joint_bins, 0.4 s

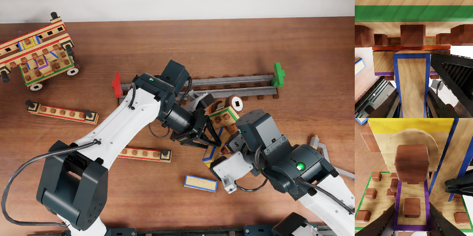R joints 34 61 54 -54 6 -99, 223 -118 198, 45 20 -87, 64 61 47, 31. L joints -31 106 81 -61 59 -17, 226 -57 198, -42 -76 -50, -5 -53 84, 31. Camera 31 29 898, 35 0 -94, -3 -100 -1

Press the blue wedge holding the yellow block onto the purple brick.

128 128 128 128 126 130 0 131 142 145 104 129 148 1
